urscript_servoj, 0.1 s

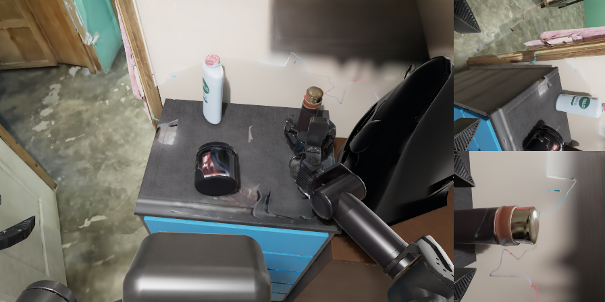R joints -44 -43 57 -90 -62 2 -43, 693 -245 90, 97 -10 -21, -10 -100 0, 99. L joints 26 24 75 -151 8 72 -87, 266 439 195, 76 -32 -57, -39 -92 1, 103. Camera 0 -48 867, 57 5 -82, 10 -100 0
servoj([-0.7612, -0.7456, 0.9922, -1.5714, -1.0835, 0.0316, -0.7457]) # right
rq_move(11) # right
servoj([0.4502, 0.4180, 1.3127, -2.6402, 0.1347, 1.2643, -1.5239]) # left
rq_move(0) # left

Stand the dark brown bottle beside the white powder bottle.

servoj([-0.8315, -0.6660, 0.9928, -1.4179, -1.0760, 0.0395, -0.6761]) # right
rq_move(10) # right
